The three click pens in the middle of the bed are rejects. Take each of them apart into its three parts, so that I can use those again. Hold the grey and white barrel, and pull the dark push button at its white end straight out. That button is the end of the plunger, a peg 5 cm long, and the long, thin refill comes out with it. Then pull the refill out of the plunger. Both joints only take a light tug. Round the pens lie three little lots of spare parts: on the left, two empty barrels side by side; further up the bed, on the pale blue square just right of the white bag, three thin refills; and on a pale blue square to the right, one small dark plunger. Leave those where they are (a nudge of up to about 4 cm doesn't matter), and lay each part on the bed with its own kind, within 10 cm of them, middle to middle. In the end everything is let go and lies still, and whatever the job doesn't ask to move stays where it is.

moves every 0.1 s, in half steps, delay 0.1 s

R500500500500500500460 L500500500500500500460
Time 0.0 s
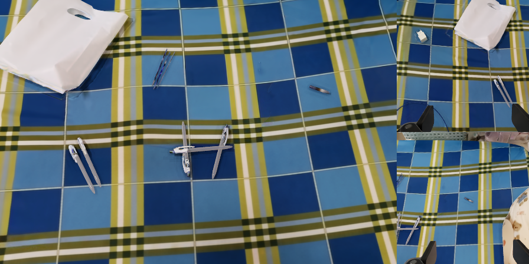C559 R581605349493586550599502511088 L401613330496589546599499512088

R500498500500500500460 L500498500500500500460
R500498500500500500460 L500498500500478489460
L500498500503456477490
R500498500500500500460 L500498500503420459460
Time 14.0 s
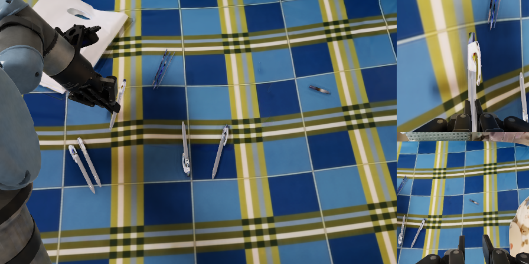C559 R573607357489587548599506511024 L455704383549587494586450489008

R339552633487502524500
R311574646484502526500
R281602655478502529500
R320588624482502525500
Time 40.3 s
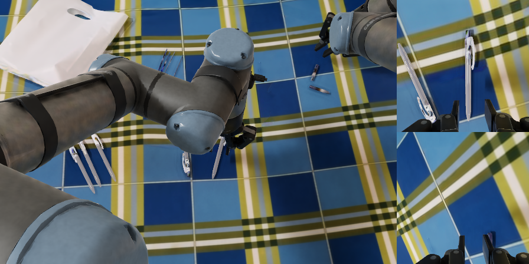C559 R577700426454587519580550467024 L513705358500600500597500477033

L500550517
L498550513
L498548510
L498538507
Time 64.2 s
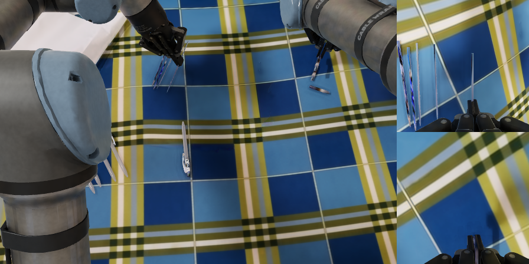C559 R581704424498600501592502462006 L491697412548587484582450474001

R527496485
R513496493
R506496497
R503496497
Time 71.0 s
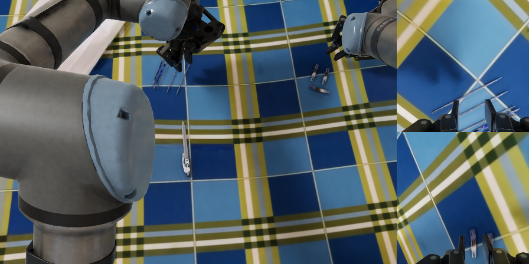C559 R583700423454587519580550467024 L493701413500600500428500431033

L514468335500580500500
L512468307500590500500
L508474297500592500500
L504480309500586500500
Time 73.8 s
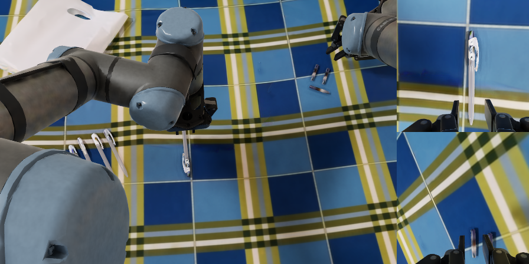C559 R583700423454587519580550467024 L494706370500600500401500487033

L499548487
L500548492
L500540494
L502532496
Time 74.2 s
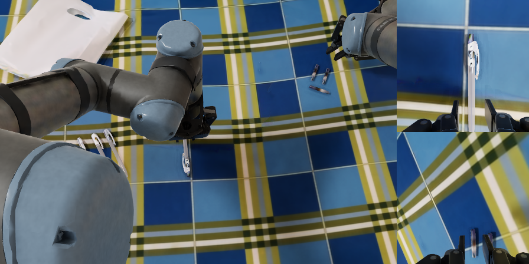C559 R583700423454587519580550467024 L494712369500600500401500488033

L500526497
L500522497
L499518499
L499516499
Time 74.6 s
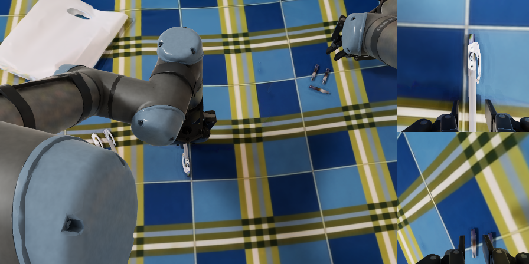C559 R583700423454587519580550467024 L494714369500600500401500488033

L500510500499500501468
L500506500499500501468
L500504500499500501468
hold
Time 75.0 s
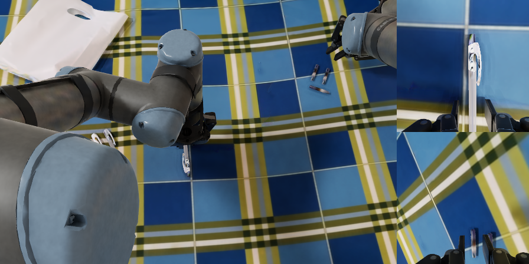C559 R583700423454587519580550467024 L494715369500600500401500488026

L500502500500500500475
L500502500500500500491
L500494500500500500493
L500488500500500500493
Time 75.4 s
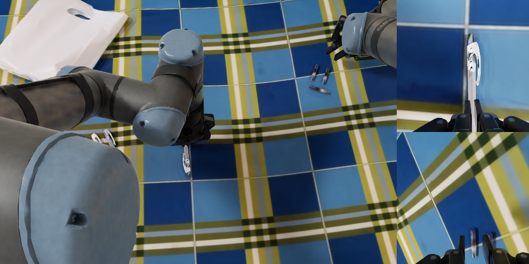C559 R583700423454587519580550467024 L494715369500600499401500488007

L500476500500500500493
L500464500
L500464500
L500460500
L500458500
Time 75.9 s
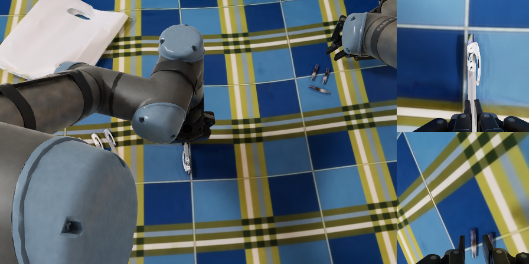C559 R583700423454587519580550467024 L494712368500600499401500488007

L500464500
L500466500
L500468500
L500476500503472500493
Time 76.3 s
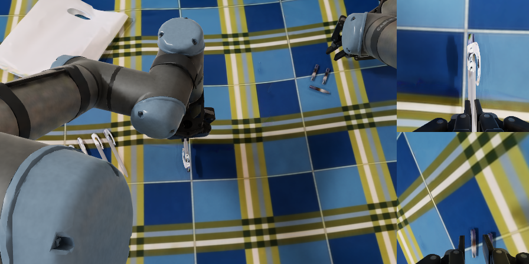C559 R583700423454587519580550467024 L494708368500600499401500488007

L500482500503446500493
L501488501503402500493
L500492500500368500493
L500494500500340500493
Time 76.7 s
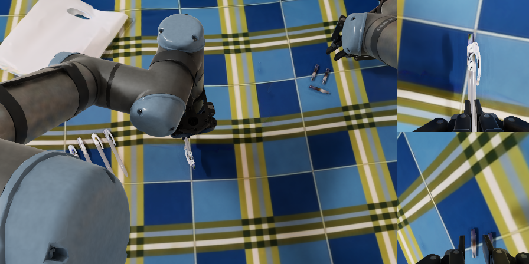C559 R583700423454587519580550467024 L494707368500600500407500462007

L500496500500326500493
L499494501500318500493
L499494501501312499493
L499496501501326499493
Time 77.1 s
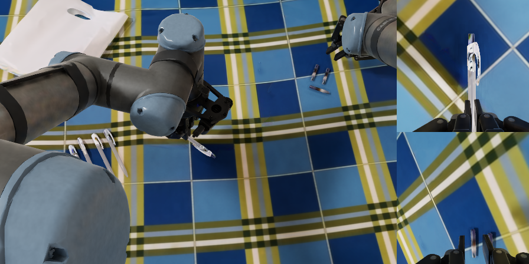C559 R583700423454587519580550467024 L494707368500600499445499416007

L499496501503338500493
L500496500501380499493
L500496500500420500493
L500496500500456500493
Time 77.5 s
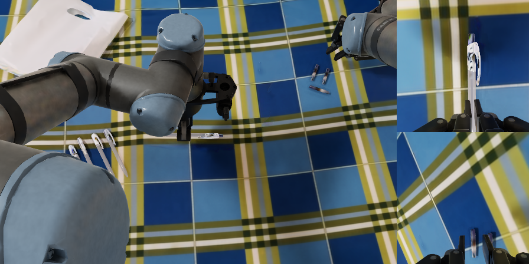C559 R583700423454587519580550467024 L494706368500600500512500401007

L500496500500478500493
L500496500500490500493
hold
hold
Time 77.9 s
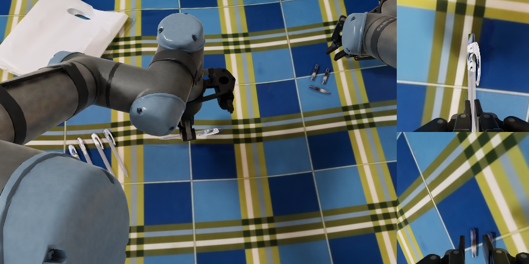C559 R583700423454587519580550467024 L494706368500600499521499402007

hold
hold
hold
hold
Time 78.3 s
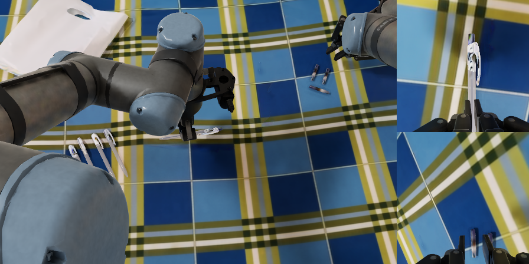C559 R583700423454587519580550467024 L494706368500600499522499402007

hold
hold
L490504504497492497493
L461508512492472491493
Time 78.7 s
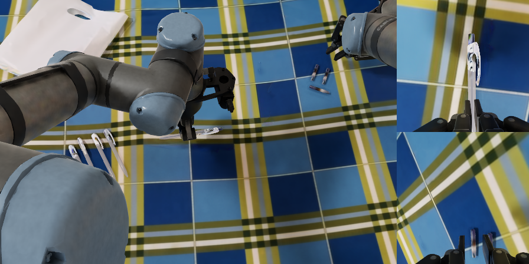C559 R583700423454587519580550467024 L494706368500600500521500402007

L420512523482442481493
L375514533473408471493
L335512541463376461493
L306506546455354452493
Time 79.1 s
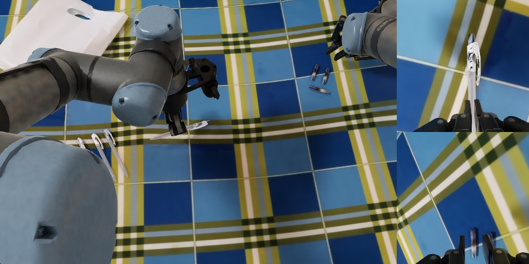C559 R583700423454587519580550467024 L484707372510599493545490411007

L294496547451344448493
L296486544452348446493
L318482537456364451493
L358482527466394461493
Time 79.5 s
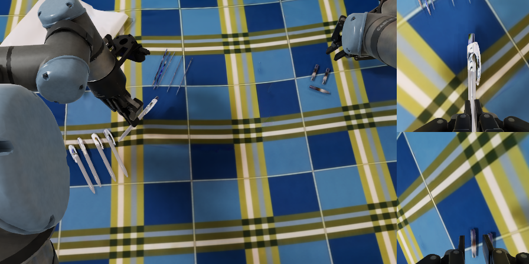C559 R583700423454587519580550467024 L460706377537592489583462458007

L403488517477428472493
L443494510485458484493
L470498503492478491493
L486502500496490496493
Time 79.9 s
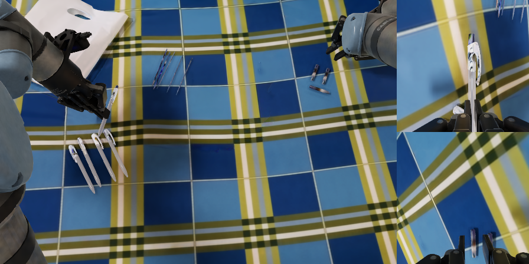C559 R583700423454587519580550467024 L449704379548587493586451485007

L494502500497494497493
L497502500
hold
hold
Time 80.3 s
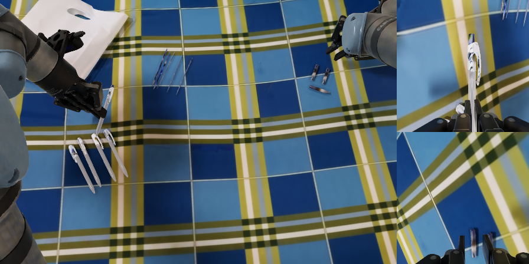C559 R583700423454587519580550467024 L448704379550586494586449489007

hold
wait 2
R482500504
R427500514499496499500
R345498523499490499500
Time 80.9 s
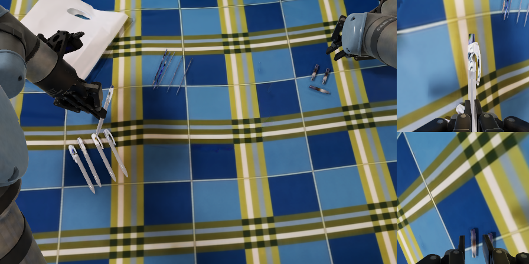C559 R583700423454587519580550467024 L448704379550586494586449490007

R247496527500484497500
R276496525500486497500
R204494513500482497500
R273496505500486497500
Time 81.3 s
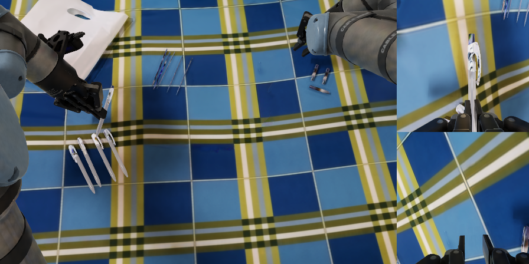C559 R556699426454587516582549471024 L448704379550586494586449489007

R202494485499482499500
R268494482500486500500
R194492456500482500500
R262492461500486500500
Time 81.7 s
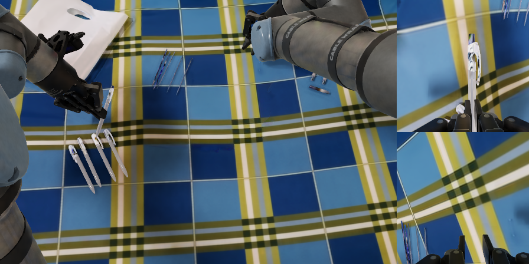C559 R525699425453588513584548477024 L448704379550586494586449489007

R199490429501484501500
R270492440501488501500
R224490409501484501500
R293492426501488501500
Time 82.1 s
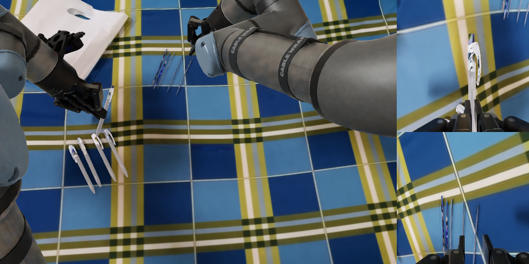C559 R493698418452587510586549482024 L448704379550586494586449489007

R265492403501486501500
R274490395500486503500
R303492403500488503500
R356494427500492503500
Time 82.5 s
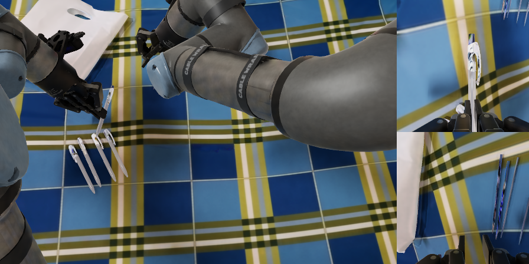C559 R466697407451587507586549487024 L448704379550586494586449489007

R411496452
R451498475
R476498489
R487498495
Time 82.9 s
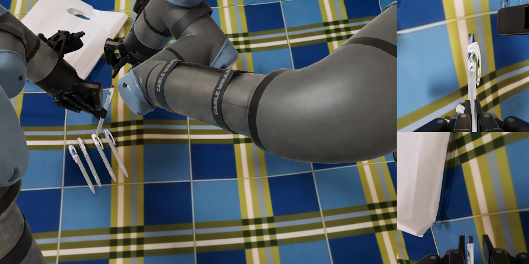C559 R455696401450587506586550489024 L448704379550586494586449489007

R493498498
R497500500
hold
hold
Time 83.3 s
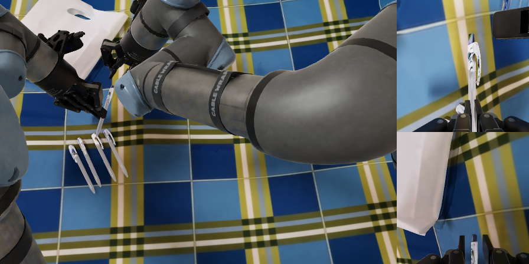C559 R454696401450587506586550489024 L448704379550586494586449489007

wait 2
R500506500
R499510501
R494522503
R490530504
R484536504
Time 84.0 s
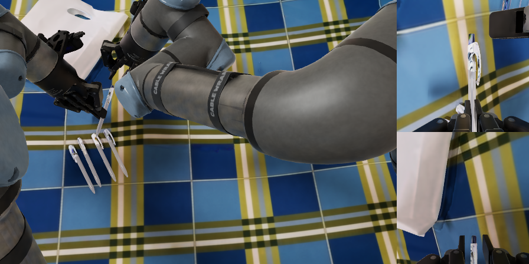C559 R454698401450587506586550489024 L448704379550586494586449489007

R482538504
R482536504
R483532502
R487524501
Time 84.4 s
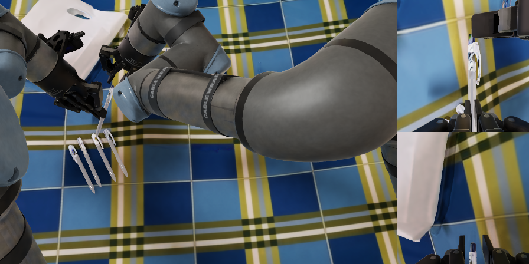C559 R452702402450587506586550489024 L448704379550586494586449489007

R490518501
R494510500500500500476
R496504498500500500476
R499500499500500500476
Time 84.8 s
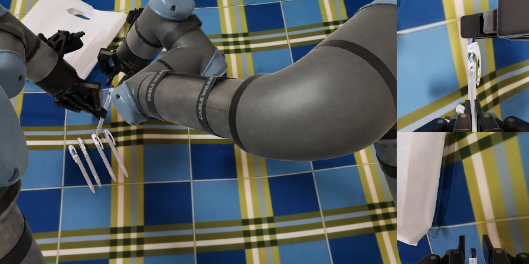C559 R451704402450587506586550489024 L448704379550586494586449489007

R499500499
R500500500500500500486 L500500497
R500500500500500500495
R501500504500500500495 L500500494
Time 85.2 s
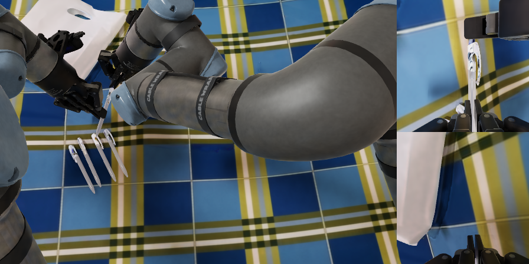C559 R451704402450587506586550489006 L448704379550586494586449489007

R500500508500500500495 L499500490
R502500517 L498500483
R503500527 L497500473
R506500536 L497500465
R507500543 L494500459
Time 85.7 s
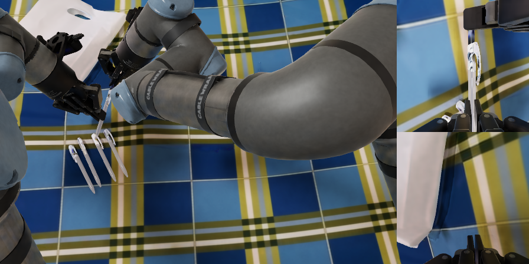C559 R451704404450587506586550489006 L448704377550586494586449489007

R509502547 L494500456
R510502548 L494500453
R509502550 L493500452
R510502551 L493500452
